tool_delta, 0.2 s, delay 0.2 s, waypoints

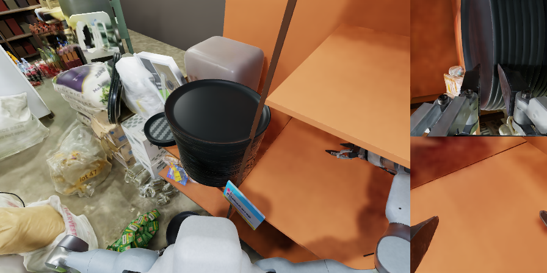R 617 700 567, -37 59 72, 90 5 42, 101. L -211 1274 257, 76 26 60, -20 97 -16, 18. Camera 1305, 1 74 67, 100 -1 0

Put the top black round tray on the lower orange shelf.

L499491521473500500499
